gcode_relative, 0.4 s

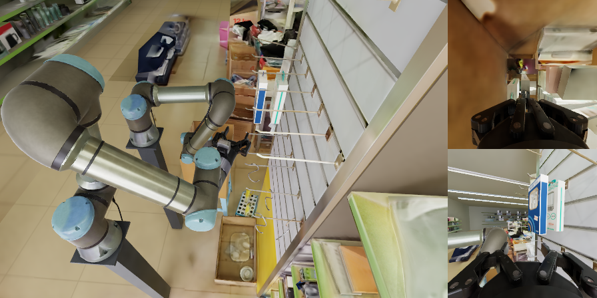R 492 108 1383, 32 95 1, 95 -32 0, 80. L 304 428 739, 0 0 -100, 8 100 0, 3. Camera 477 -543 2009, -4 66 -75, 100 7 0

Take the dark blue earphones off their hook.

T1 G91 G1 X58.0 Y8.4 Z59.7 A4.3 B-1.6 C3.1 S80.0
T2 G91 G1 X0.0 Y0.0 Z0.0 A0.0 B0.0 C0.0 S0.0
